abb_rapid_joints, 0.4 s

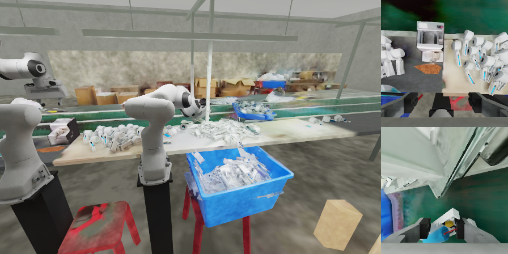R joints -28 80 -8 -41 -32 135 -137, 683 -789 18, 1 -58 -82, 10 81 -57, 35. L joints 0 -38 1 -158 -1 120 44, 336 298 314, 1 -2 -100, 3 -100 2, 78. Camera -804 -339 559, 91 -19 -37, -20 -98 0
T_ROB_R: MoveAbsJ [-28.0,80.4,-8.3,-41.3,-32.1,135.1,-136.7], vmax, fine, tool0;
T_ROB_R: g_MoveTo 35.2;
T_ROB_L: MoveAbsJ [-0.4,-37.9,0.6,-157.5,-1.1,120.3,44.2], vmax, fine, tool0;
T_ROB_L: g_MoveTo 77.7;

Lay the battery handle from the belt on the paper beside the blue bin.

T_ROB_R: MoveAbsJ [-26.5,77.3,-7.0,-47.0,-31.8,136.9,-133.9], vmax, fine, tool0;
T_ROB_R: g_MoveTo 37.5;
T_ROB_L: g_MoveTo 77.8;
